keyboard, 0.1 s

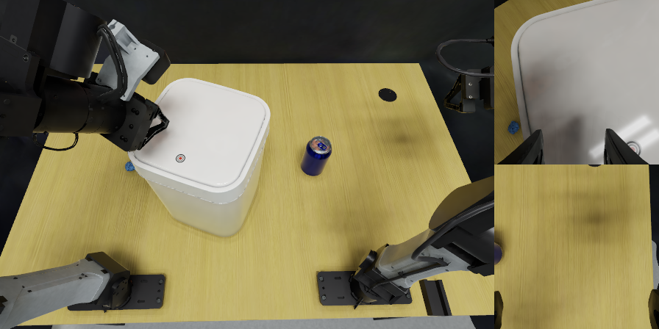R 423 401 370, -2 87 48, 100 1 2, 98. L -144 358 293, 32 77 55, 83 5 -56, 42. Camera 716, 1 86 50, 100 -1 0

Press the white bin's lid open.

L> d4 s3 e1 x9
